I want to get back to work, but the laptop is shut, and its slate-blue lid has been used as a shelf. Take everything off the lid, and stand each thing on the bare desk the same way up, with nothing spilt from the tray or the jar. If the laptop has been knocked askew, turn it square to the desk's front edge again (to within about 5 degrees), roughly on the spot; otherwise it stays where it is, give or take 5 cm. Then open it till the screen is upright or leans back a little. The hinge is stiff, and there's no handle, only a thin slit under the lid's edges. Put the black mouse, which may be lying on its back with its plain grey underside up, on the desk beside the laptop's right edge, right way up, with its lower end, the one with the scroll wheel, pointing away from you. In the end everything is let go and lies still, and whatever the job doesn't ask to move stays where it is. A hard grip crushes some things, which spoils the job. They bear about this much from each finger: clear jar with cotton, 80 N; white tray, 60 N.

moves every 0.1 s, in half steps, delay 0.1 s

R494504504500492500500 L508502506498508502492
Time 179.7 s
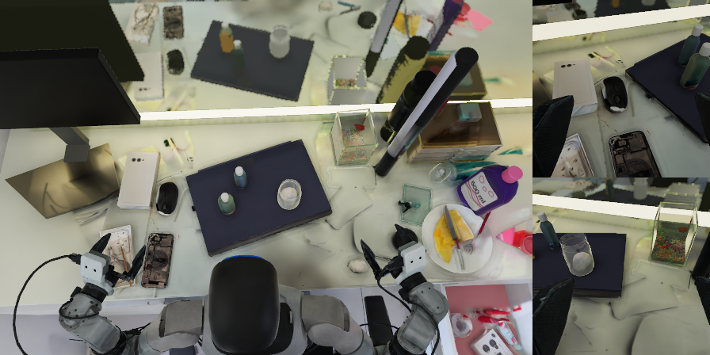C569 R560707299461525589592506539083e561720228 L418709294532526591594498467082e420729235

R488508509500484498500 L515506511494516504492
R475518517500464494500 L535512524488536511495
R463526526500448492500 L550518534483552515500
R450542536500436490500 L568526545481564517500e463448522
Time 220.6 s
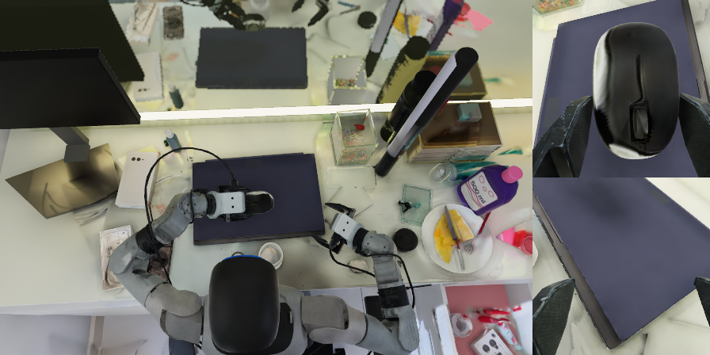C569 R528736314425542551549483586082e569718243 L491728322578560517499528404055e422713284

R455460488522492495500 L584518488509564516490
R463468490518492497500 L558512495509544512490e562502541
R470474491514494497500 L538506500506530506490e547504526
R480484495510496498500 L516498505506514502490
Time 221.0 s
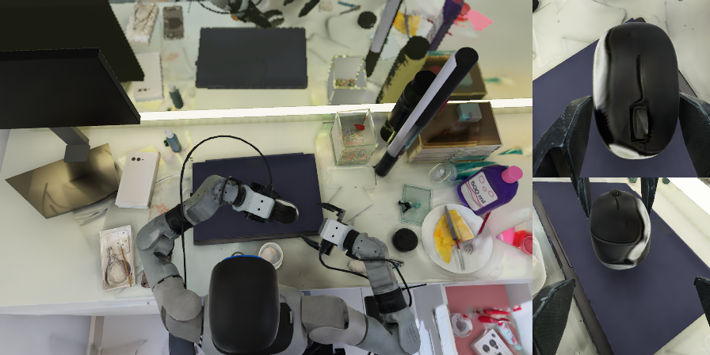C569 R521730312423537552545473585082e569717242 L506732319575566491463530412055e434712294

R486488495508498498500 L508492506504506500490
R494494498 L504490504
L506488504
L506488504
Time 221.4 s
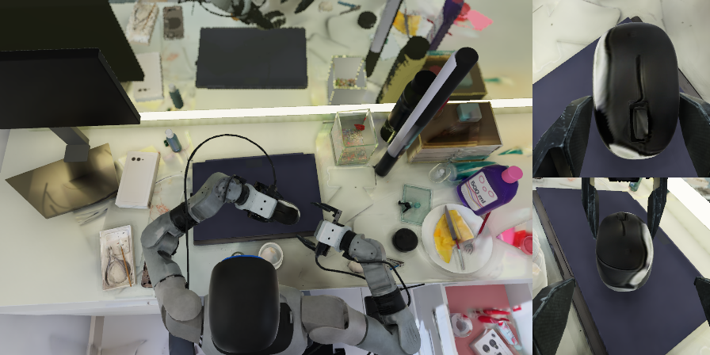C569 R519727312423536552543469585082e569717242 L506733319574567489459530414055e436713295

L506488504
L504492504
L502494502
L502494502
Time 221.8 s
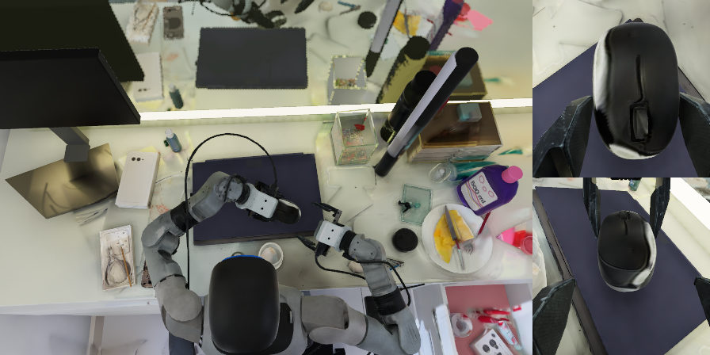C569 R519727312423536553543468585082e569717242 L507732319574567489459531414055e437713295

L502496502
L500496500
hold
hold
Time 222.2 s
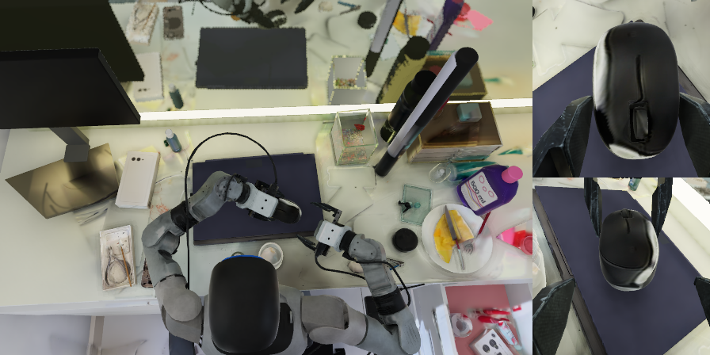C569 R519728312423536553543468584082e569717243 L507731319574566489459532414055e437712296

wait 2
R490504504
R482508511
R467516520
R457522526
R459524522
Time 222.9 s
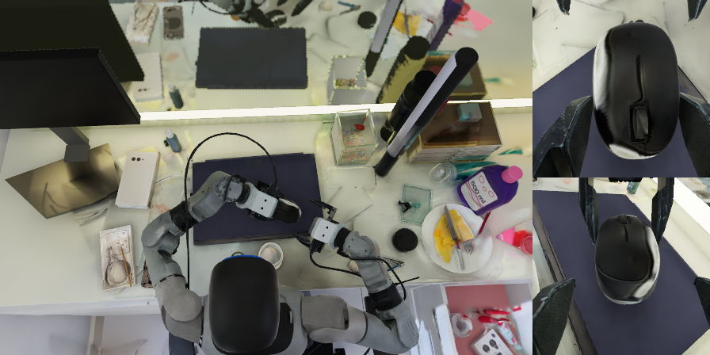C569 R515728315423534553544468584082e569719246 L507731319574566489459532415055e437712296

R469524515494500496500
R484516507496500498460
R492508502498500498460
R498504500500500498460
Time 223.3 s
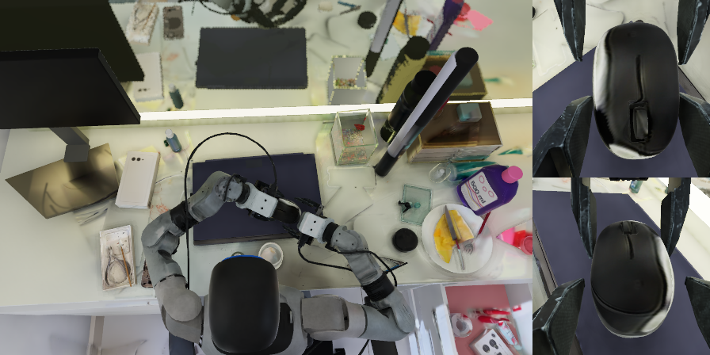C569 R510731317423536552543469585062e568721252 L507731319574566489459532414055e437712296

R500502500500500498460
R502502500500500498460
R502502500500500498460
hold
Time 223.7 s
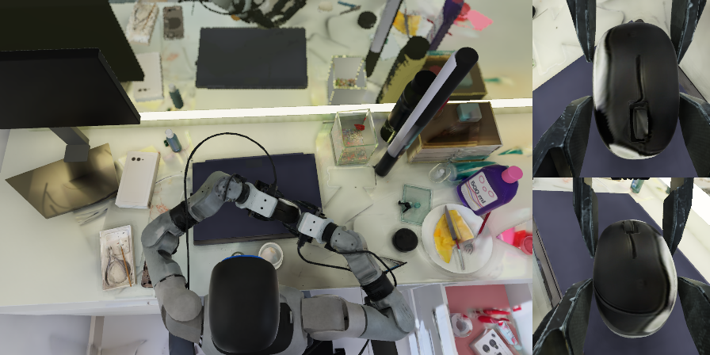C569 R509731317423536552543469585056e568721252 L507731319574566489459532414055e437712295

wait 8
L500500500500500500529
L500500500500500500529
L500500500500500500524
R496492500 L500500502502500500505
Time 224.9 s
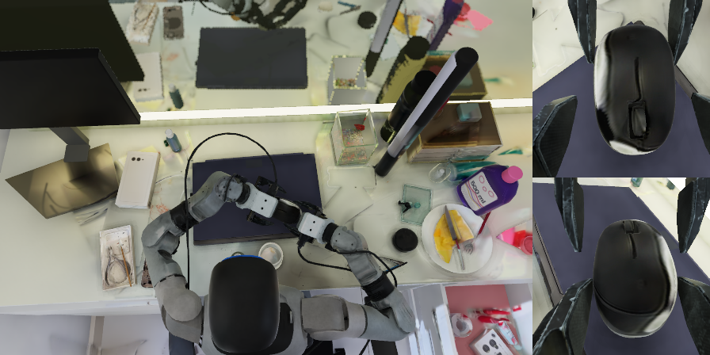C569 R510732317424538552543469585056e568720252 L507731319574566489459531414080e437712296

R496492500
R496494500
R498496502
R498496502
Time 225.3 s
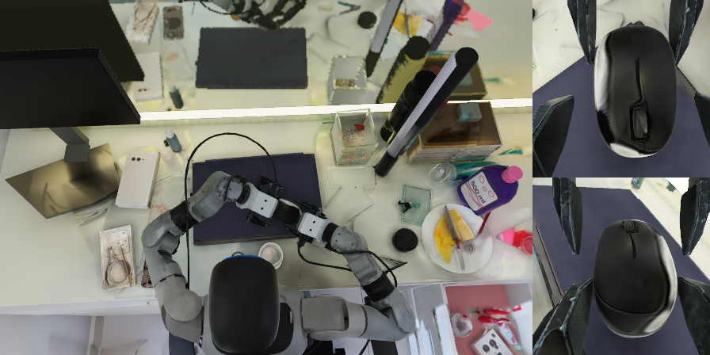C569 R510732317423537552543469585056e568720252 L507731319574566489459532415082e437712296

hold
L492494502
L484486503
R510504504498508502490 L466470504
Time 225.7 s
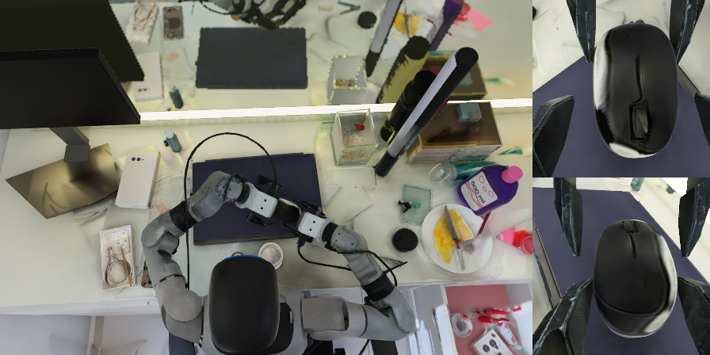C569 R510731317423537552542468585056e568720252 L506731320574566490459532414082e436712295

R518508507496514504490 L456454502
R543516518490532506490 L460456502
R563520529486548509490 L472466499
R588530538480566511490 L486482499
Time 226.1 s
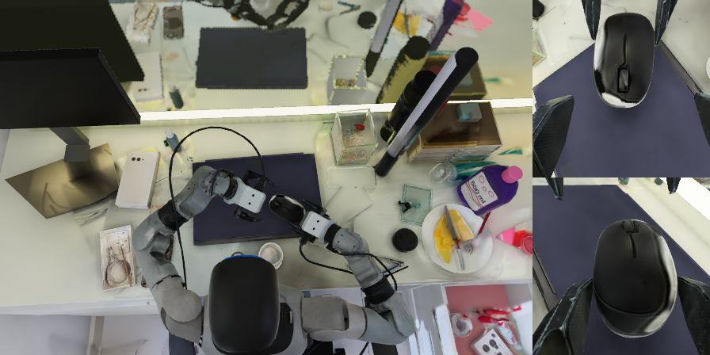C569 R514733319429537560554473580056e568721249 L500725321574566490459533415082e433709294

R602532541479574513490 L494492500
R608534543477578513490 L498496498
R612536543475580513490 Le494486500
R610540541473580513490 Le494484500
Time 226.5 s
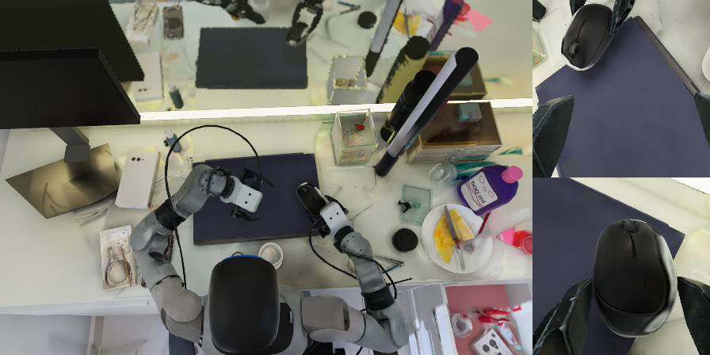C569 R532739327457540581585488551056e565725246 L498723321574566490459533415082e432708294

R610542537473580513490
R591548526476564509490 L502504498
R571554517480550507490
R542554506488528503490
